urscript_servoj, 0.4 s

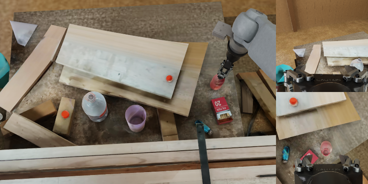R joints 40 59 -109 57 64 -38 -49, 594 -317 164, 0 0 -100, 82 -57 0, 73. L joints 131 -28 -104 -114 -66 34 31, 413 446 389, 74 -31 -59, -38 -93 2, 101. Camera 111 25 1297, 35 -2 -94, -6 -100 0
servoj([0.6971, 1.0225, -1.9042, 0.9864, 1.1223, -0.6589, -0.8516]) # right
rq_move(71) # right
servoj([2.2890, -0.4859, -1.8139, -1.9822, -1.1482, 0.6008, 0.5398]) # left
rq_move(0) # left

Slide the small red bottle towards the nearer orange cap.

servoj([0.6234, 1.0499, -1.8985, 0.9232, 1.1349, -0.6291, -0.8334]) # right
rq_move(73) # right
